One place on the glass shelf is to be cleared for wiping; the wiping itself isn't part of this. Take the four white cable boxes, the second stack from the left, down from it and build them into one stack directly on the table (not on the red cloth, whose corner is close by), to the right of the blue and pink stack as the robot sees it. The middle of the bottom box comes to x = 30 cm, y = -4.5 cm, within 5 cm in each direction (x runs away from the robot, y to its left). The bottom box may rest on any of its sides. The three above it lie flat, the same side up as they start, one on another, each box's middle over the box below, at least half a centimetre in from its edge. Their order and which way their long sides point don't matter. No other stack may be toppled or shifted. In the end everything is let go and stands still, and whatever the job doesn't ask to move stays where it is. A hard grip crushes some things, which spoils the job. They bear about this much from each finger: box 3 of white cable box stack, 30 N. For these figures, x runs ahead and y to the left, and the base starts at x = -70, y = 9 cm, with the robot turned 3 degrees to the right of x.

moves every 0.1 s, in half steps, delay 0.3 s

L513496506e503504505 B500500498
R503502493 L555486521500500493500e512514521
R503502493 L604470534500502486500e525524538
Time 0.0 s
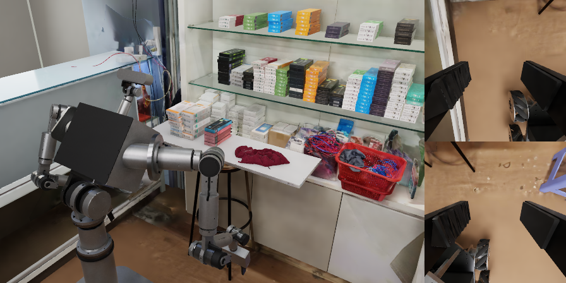C526 R531824555512597523585502447072e490723480 L347826656515596523582501443072e300716590 E500524

R501502494 L648450546500504481500e539534556
R499502496 L682426555499504477500e554540575
R501502497 L707398555498508475500e567540590
L717372546498512475500e579534601
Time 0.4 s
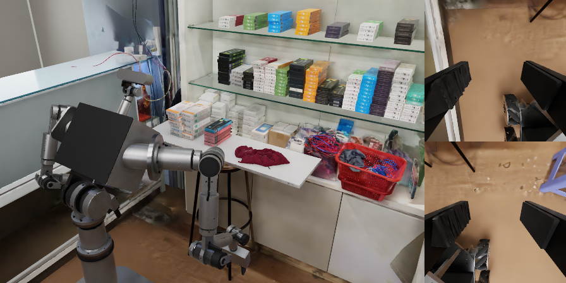C526 R531824555512597523585502447072e490723480 L361822660521595522581496442072e304720595 E500524

L712348535501516476500e587524610
L696330521503520479500e594510617
L671320509504522485500e601496623
L639318499508522490500e602478625
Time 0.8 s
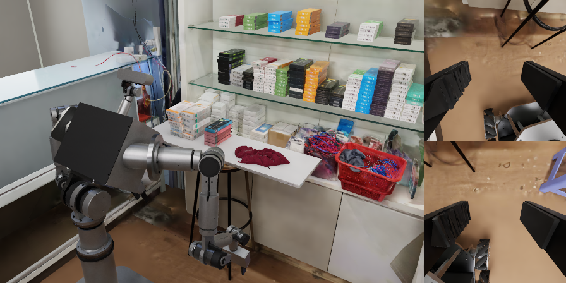C526 R531824555512597523585502447072e490723480 L404799668538591517576480438072e319727614 E500524

L603322496514522496500e598462622
L568336498520522501500e593446616
L538350503524518508500e586434608
L512368511528512513500e578424600
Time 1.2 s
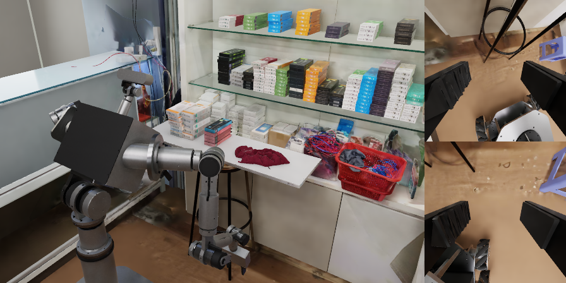C526 R531824555512597523585502447072e490723480 L437761668548587513563476426072e340725639 E500524

L493382522529508512500e561418589
L478398532532504512500e548418576
L468412538530500513500e539422563
L465426538528498513500e530430552
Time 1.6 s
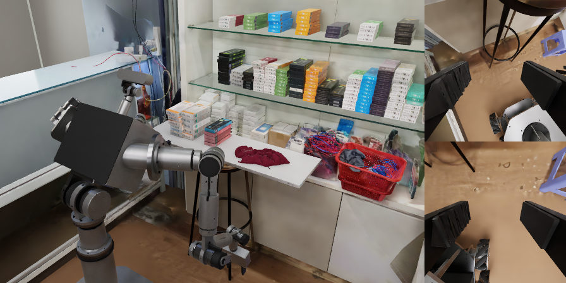C526 R531824555512597523584502447072e490723480 L443731669543587522555494417072e358711661 E500524

L468440535524496511500e521440539
L476454528519496507500e513456527
L485474517509498503500e507474517
L494492509e500488507
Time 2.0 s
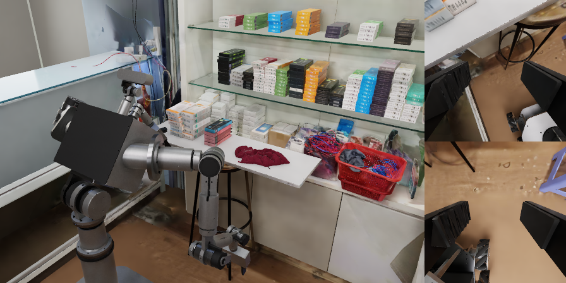C526 R531824555512597523584502447072e490723480 L436713675534585541554518418072e366697673 E500524

L499498506
hold
hold
hold
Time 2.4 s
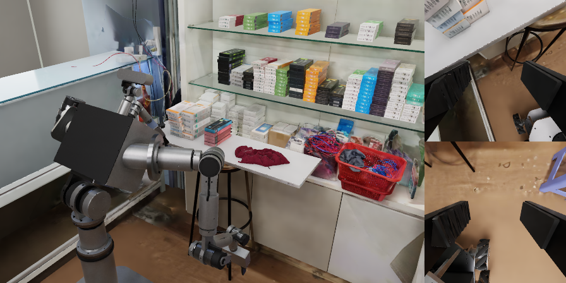C526 R531824555512597523584502447072e490723480 L433709678532583547555524420072e367692677 E500524

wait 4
L504496499503502501500e503496501
L518488495506508501500e512484504
L534476490511516502500e521468510
L547464488517524503500e530452513
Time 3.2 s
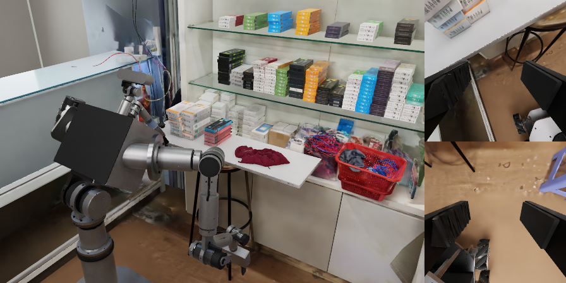C526 R531824555512597523584502447072e490723480 L433708678532582547555525420072e368691677 E500524

L558452486522528504500e536436515
L565444486526530507500e539420515
L567440489530534509500e539404515
L564434496534534511500e535392513
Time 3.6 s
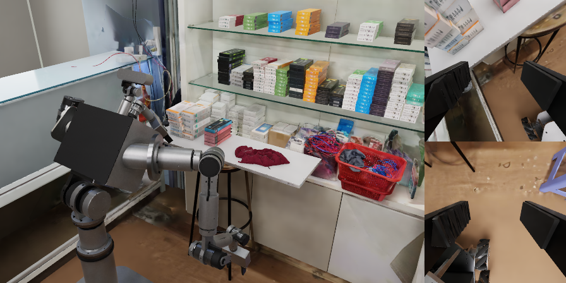C526 R531824555512597523584502447072e490723480 L441703676537578550542534416072e372682679 E500524

L558430505538530513500e530382506
L552428516539526515500e524374501
L545422532540520517500e514366493
L535416549539514520500e504364485
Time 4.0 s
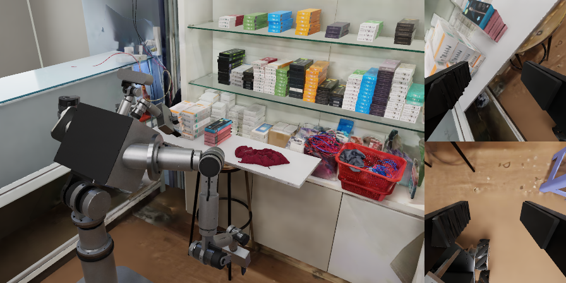C526 R531824555512597523584502447072e490723480 L456690673545569557517556419072e380661682 E500524

L522410562537508519500e492366481
L509402575534502516500e479370476
L497394586533496514500e470376469
L483388590529492512500e463386467
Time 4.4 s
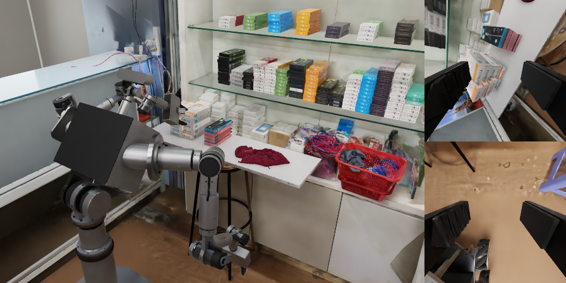C526 R531824555512597523584502447072e490723480 L465674681545558569495578438072e382633680 E500524

L472386591524490508500e455396465
L463386589519488504500e451408463
L454390583516486502500e451420463
L450398574513486501500e455434465
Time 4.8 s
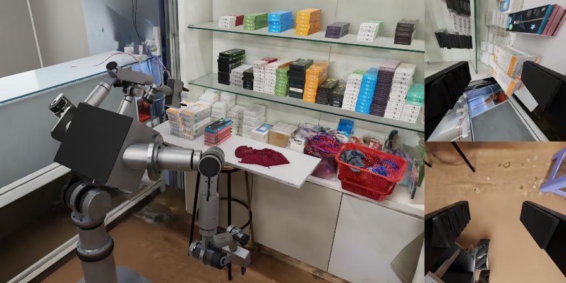C526 R531824555512597523584502447072e490723480 L464652699537545581487589457072e376608673 E500524

L453410563510488501500e458448470
L458426549508490497500e466460474
L467446534505492497500e473472482
L479470519e486486490
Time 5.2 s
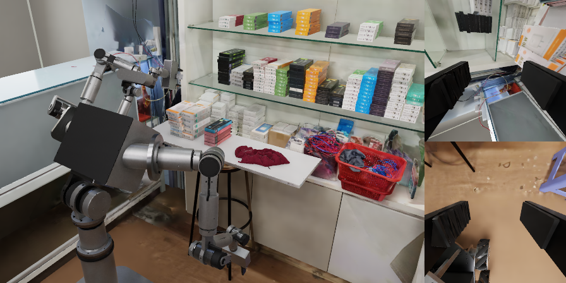C526 R531824555512597523584502447072e490723480 L455630716528536589488593466072e366591666 E500524

L493488507e495496496
hold
hold
hold
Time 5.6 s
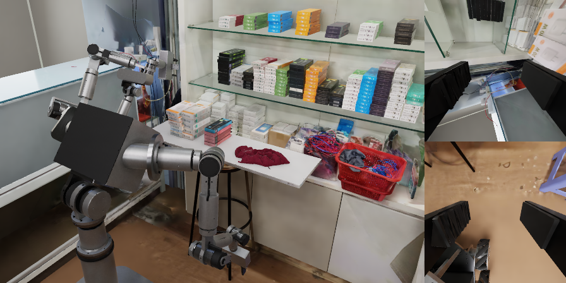C526 R531824555512597523584502447072e490723480 L449620722524533591491594468072e361586663 E500524

hold
B504503496
B507506493
B511509491
B514511489
B515512488
B515512488
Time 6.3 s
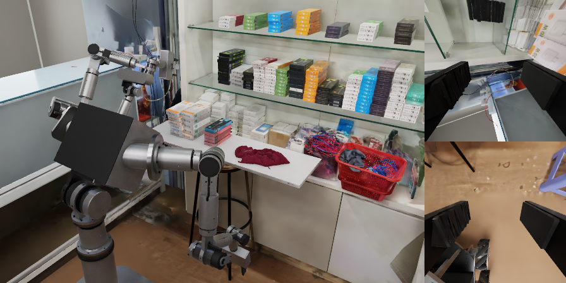C526 R531824555512597523584502446072e489723480 L450620722525533591491594468072e362586664 E500524

B515512488
B515512488
B515512488
B515512488
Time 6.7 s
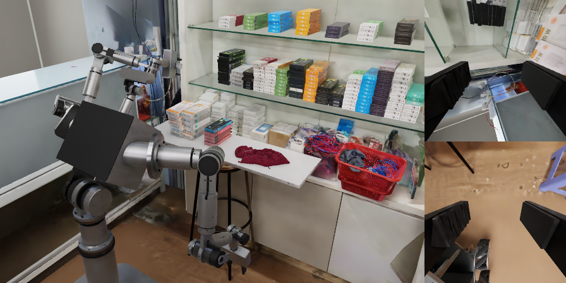C526 R532824556512597522583502444072e488723482 L455620725527533590490594469072e365586669 E500524

B515512488
B514512488
B514512488
B514512488
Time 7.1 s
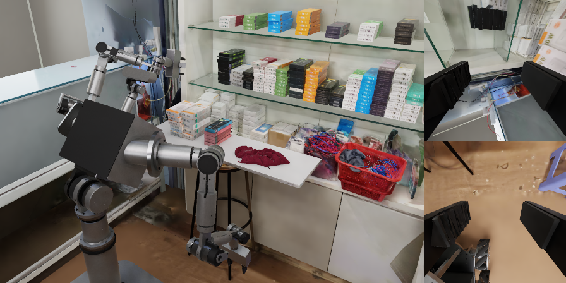C526 R533824557513597522582502442072e487723485 L459620729529533590489594469072e369586674 E500524

B515512488
B515513488
B515513488
B515513488
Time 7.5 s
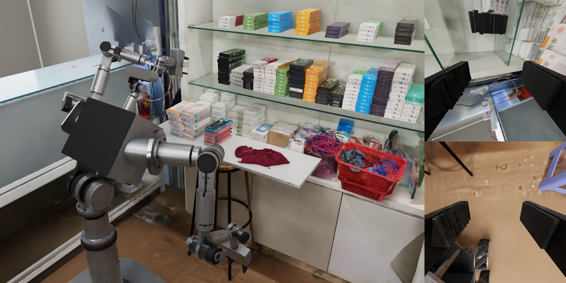C526 R533824558513597522580502440072e486723487 L464620731531533589488594469072e372586679 E500524

B515512487
B515512487
B515512487
B514512488
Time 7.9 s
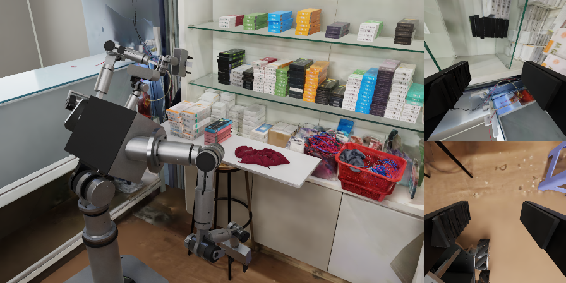C526 R534824560514597521579502438072e485723489 L469620734533533588488594469072e376586684 E500524

B514512488
B514512488
B515512488
B515512487
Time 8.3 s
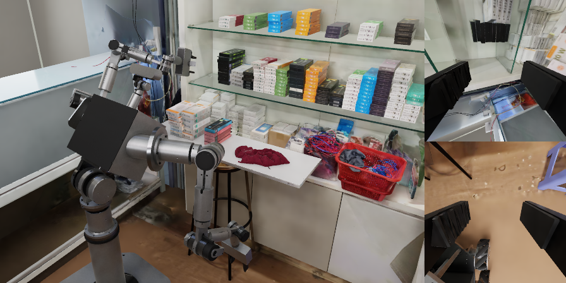C526 R535824561514597521577502436072e484723492 L474620737536533587487594470072e380586689 E500524

B515512487
B515512488
B514512488
B514512488
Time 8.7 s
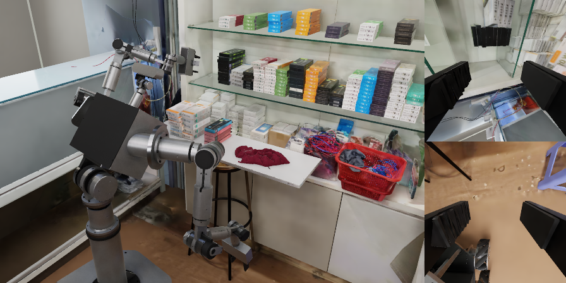C526 R536824562515597521576502435072e484723494 L479620740538533587486594470072e384586694 E500524

B514512488
B515512488
B515513488
B515513488
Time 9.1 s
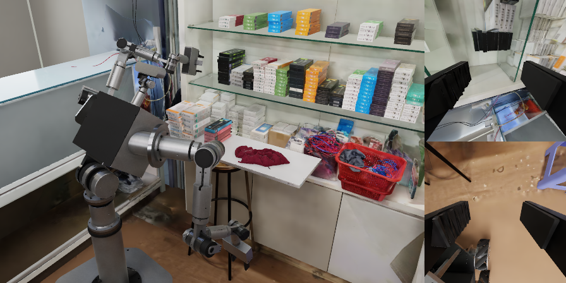C526 R536824563515597520574502433072e483723497 L485620742540533586485594470072e388586699 E500524

B515513488
B515512488
B514512488
B514512487
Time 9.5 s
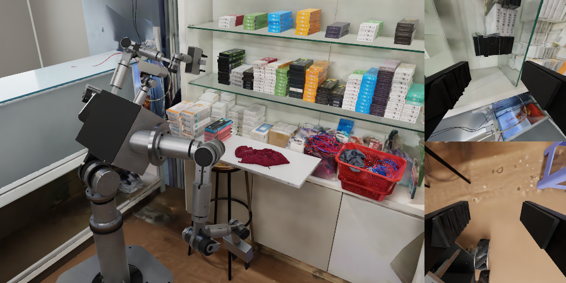C526 R537824564516597520572502431072e482723499 L490620744542533585485594471072e392586704 E500524

B514512487
B515512488
B515512488
B515512488
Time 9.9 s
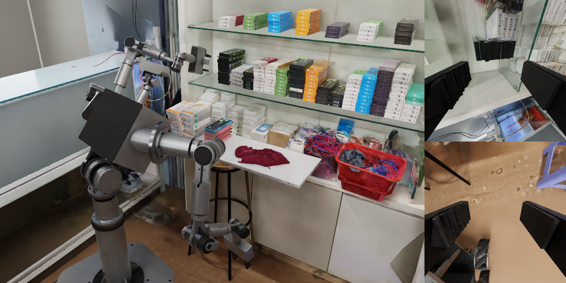C526 R538824565516597520571502429072e482723502 L495620747544533584484594471072e396586708 E500524

B514512488
B514512488
B514512488
B514513488
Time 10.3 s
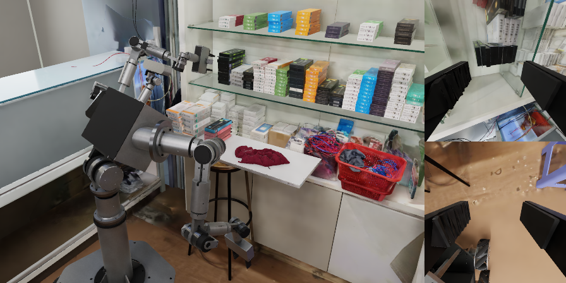C526 R539824566517597519569502428072e481723504 L501620749546533582483594471072e401586713 E500524

B515513488
B515513488
B515512488
B515512488
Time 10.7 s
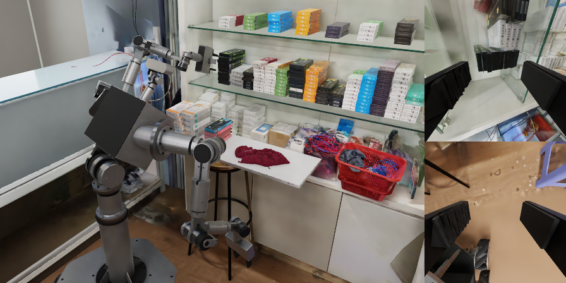C526 R540824567517597519567502426072e480723506 L506620751548533581483594472072e406586717 E500524

B514512488
B514512488
B514512487
B514512488
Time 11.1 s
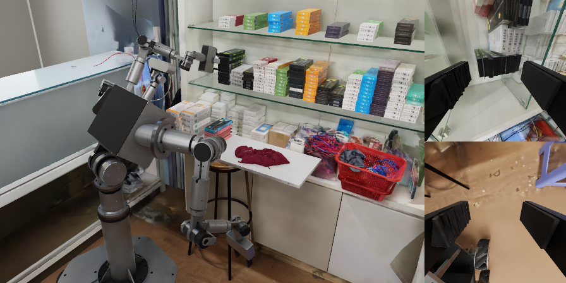C526 R541824569518597518565502424072e480723509 L511620753550533580482594472072e410586721 E500524

B515512488
B515512488
B515513488
B510510491
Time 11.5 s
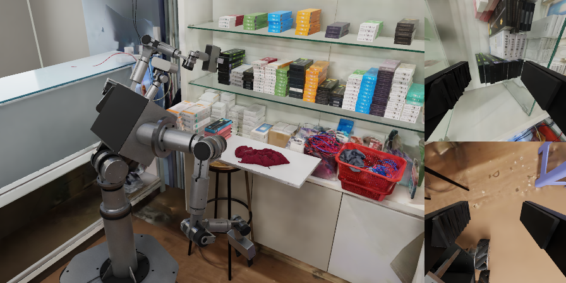C526 R542824570518597518563502423072e480723511 L517620754552533579481594473072e415586725 E500524

B506507494
hold
hold
hold
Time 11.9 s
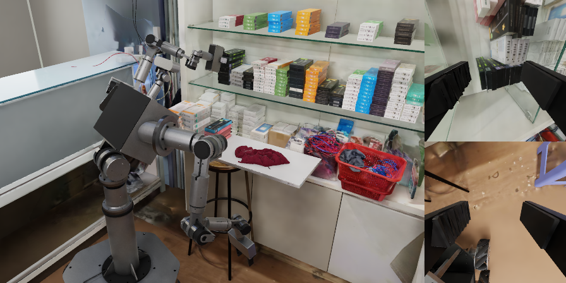C526 R543824571519597518562502421072e479723514 L522620756553533578481594473072e419586729 E500524

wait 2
L510504507e507504500
L536510532497502498500e518514506
L567514565496502495500e529528514
L582518594499502494500e538540519
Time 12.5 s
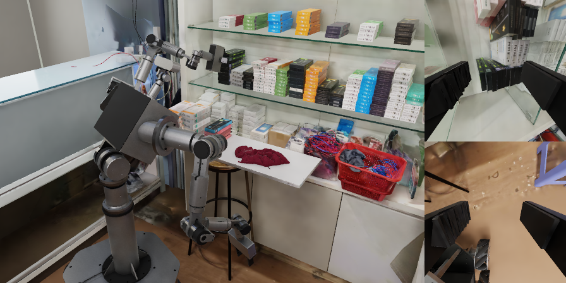C526 R543824571519597517562502421072e479723514 L523620756554533578481594473072e420586730 E500524

L583520612504504495500e540546523
L572518621508504496500e536548525
L554516615511504498500e530546523
L535512594512504501500e524538518
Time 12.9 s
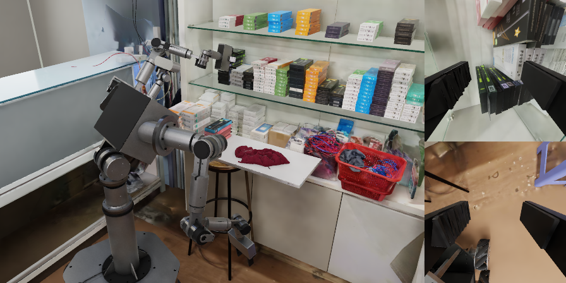C526 R543824571519597517562502421072e479723514 L538622771558532575484595472072e426592732 E500524

L520508557507502500500e514524511
L506506522e508510503
L499504504
hold
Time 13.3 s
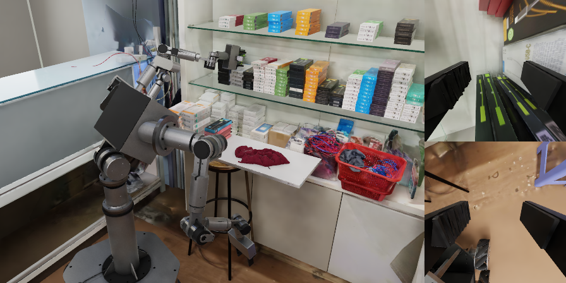C526 R543824571519597517562502421072e479723514 L549625792561526575484597480072e432600736 E500524

hold
hold
L501512498500500500495
L500524497500500500495
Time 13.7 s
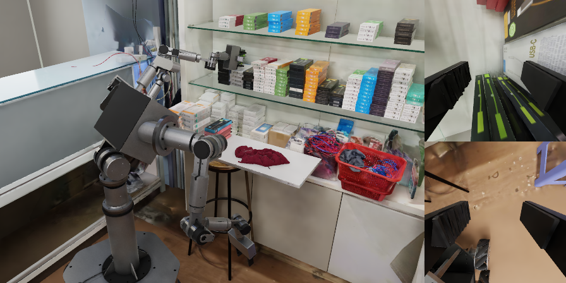C526 R543824571519597517562502421072e479723514 L550625794561525575484597481072e433602737 E500524

L498530499499500502493
L498528499499500502495
L498524499500500500493
L500524500500500500495
L494516491500500500494
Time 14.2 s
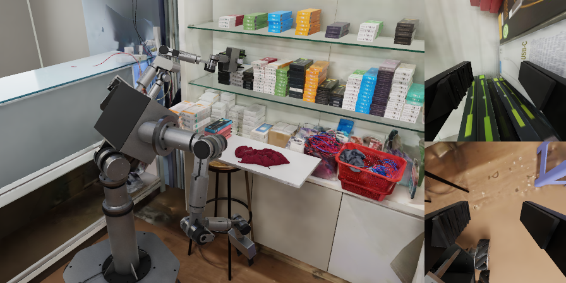C526 R543824571519597517562502421072e479723514 L550629793561525575484597480064e433602738 E500524

L487504480500500500495
L485502476
L485502476
L488502476
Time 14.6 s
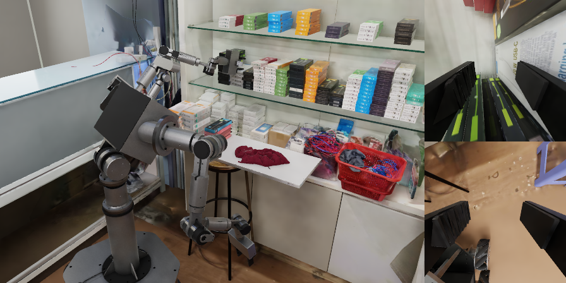C526 R543824571519597517562502421072e479723514 L549632792561524575484597481055e432603739 E500524

L487502478
L490490483
L494478491
L496476495
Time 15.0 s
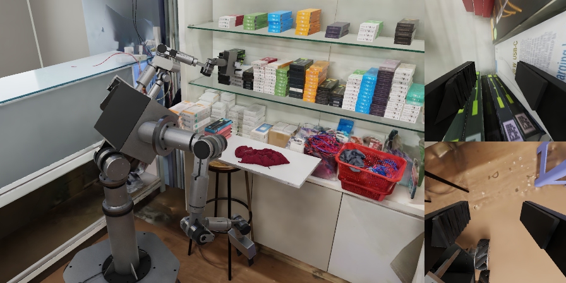C526 R543824571519597517561502421072e479723514 L545632787561524576484597481055e430600739 E500524

L492488487
L487496478500496500500
L485498476
L487498478
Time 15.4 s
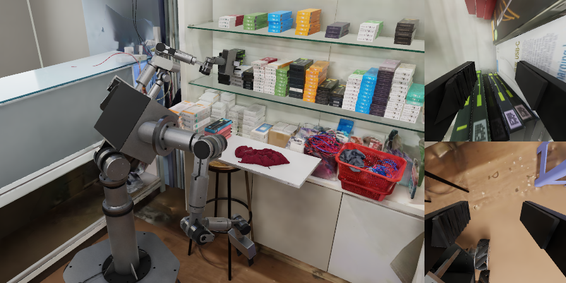C526 R543824570519597517561502421072e479723514 L544630785561525575484597481055e429598738 E500524

L489498484500498500500
L491500486
L492500484500498500500
L491500486
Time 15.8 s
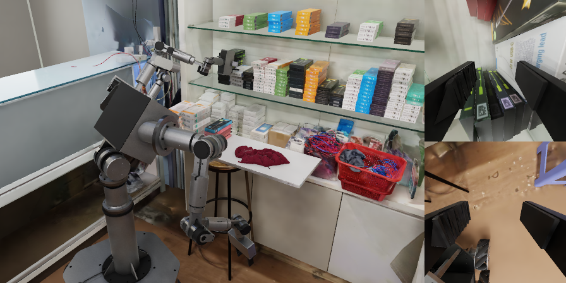C526 R543824570519597517561502421072e479723514 L540630781559525577484597480055e428596737 E500524

L491500486
L492498487500498500500
L494498488
L496500489
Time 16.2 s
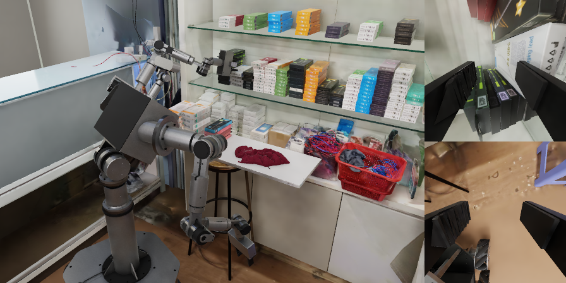C526 R543824570519597517561502421072e479723514 L538630778558525577484597480055e428595735 E500524

L495502494500498500500
L496500495
L494494488
L490486483
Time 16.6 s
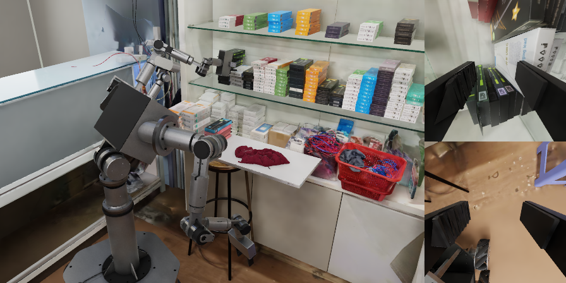C526 R543824570519597517561502421072e479723514 L537629776557525578484597480055e427594734 E500524

L489484482
L493490490
L498496496
hold
